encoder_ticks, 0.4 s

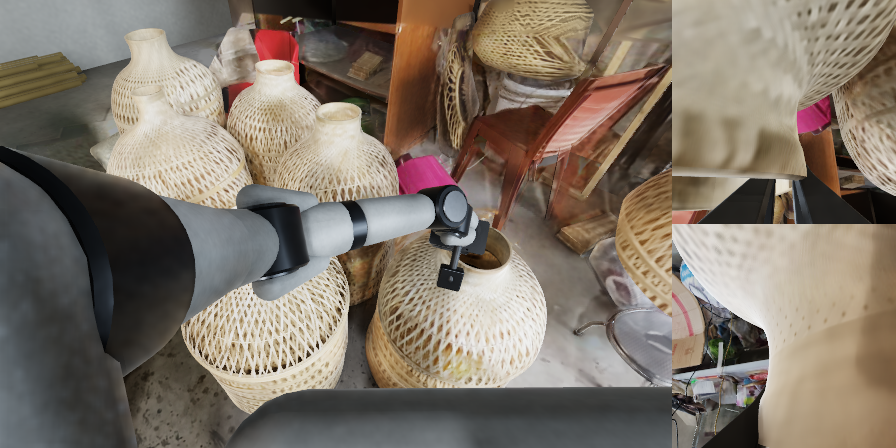R joints -45 95 -29 -68 -46 -46 -48, 384 -717 889, 22 -53 -82, 93 38 0, 12. L joints -44 -8 -69 -64 -95 -26 -51, 541 -192 590, 54 -18 -82, 31 95 0, 10. Torso joints 400. Base. Camera 63 61 1127, 70 0 -71, -1 -100 0
1534,3132,1718,1269,1520,1529,1505,12,1552,1955,1263,1315,965,1749,1466,10,400,0,0,2048

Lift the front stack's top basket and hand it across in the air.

1534,3132,1718,1269,1520,1529,1505,0,1576,1927,1257,1365,926,1768,1494,0,400,0,0,2048
